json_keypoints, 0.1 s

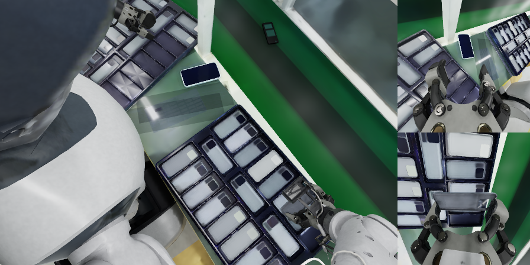R 422 -373 131, 4 39 -92, 99 11 9, 111. L 349 372 198, 59 -56 -58, -48 -82 31, 70. Camera 157 -210 889, 16 25 -96, 83 -56 0
{"right": {"points": [416.7, -419.4, 241.9, 356.7, -379.8, 125.5, 486.8, -365.9, 137.4]}, "left": {"points": [277.8, 439.0, 267.5, 327.5, 334.5, 212.2, 370.6, 409.0, 184.3]}}

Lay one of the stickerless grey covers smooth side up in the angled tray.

{"right": {"points": [409.0, -394.8, 244.7, 346.0, -344.6, 131.4, 484.6, -329.0, 148.4]}, "left": {"points": [283.4, 424.2, 264.7, 326.5, 314.4, 214.8, 370.9, 384.0, 180.2]}}
